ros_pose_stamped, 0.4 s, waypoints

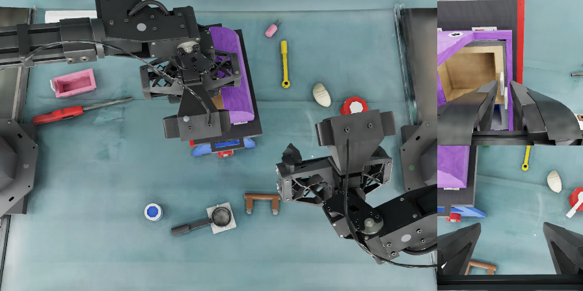R 0 -148 209, 70 13 -71, 18 -98 0, 64. L 101 44 163, -1 1 -100, -17 99 1, 12. Camera -155 2 783, 26 0 -97, 1 -100 0
right_pose: {position: {x: -0.0004, y: -0.1477, z: 0.2088}, orientation: {x: -0.920, y: -0.082, z: -0.382, w: 0.036}}
right_gripper: {position: 0.0645}
left_pose: {position: {x: 0.1005, y: 0.0445, z: 0.1631}, orientation: {x: 0.083, y: -0.997, z: -0.005, w: 0.003}}
left_gripper: {position: 0.0119}

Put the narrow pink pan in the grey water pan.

right_pose: {position: {x: -0.0004, y: -0.1477, z: 0.2089}, orientation: {x: -0.920, y: -0.082, z: -0.382, w: 0.036}}
right_gripper: {position: 0.0650}
left_pose: {position: {x: 0.1099, y: 0.0823, z: 0.2005}, orientation: {x: 0.088, y: -0.996, z: 0.000, w: 0.002}}
left_gripper: {position: 0.0122}
